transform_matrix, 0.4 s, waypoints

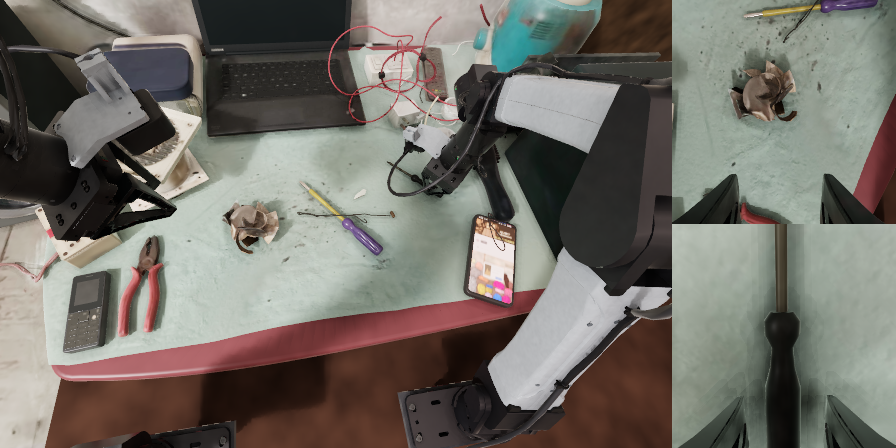R 402 -280 24, 12 6 -99, 70 -72 4, 39. L 281 160 235, 25 -46 -85, -87 -50 1, 41. Camera 73 5 533, 45 -12 -89, -14 -99 6
right matrix: 0.708 0.696 0.118 0.402 0.694 -0.717 0.062 -0.280 0.128 0.038 -0.991 0.024; gripper: 0.039
left matrix: 0.432 -0.866 0.252 0.281 -0.733 -0.500 -0.462 0.160 0.526 0.015 -0.850 0.235; gripper: 0.041

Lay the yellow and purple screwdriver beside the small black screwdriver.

right matrix: 0.698 0.711 0.086 0.394 0.705 -0.703 0.094 -0.274 0.127 -0.006 -0.992 0.015
left matrix: 0.364 -0.909 0.202 0.293 -0.796 -0.417 -0.440 0.121 0.484 -0.001 -0.875 0.221; gripper: 0.040
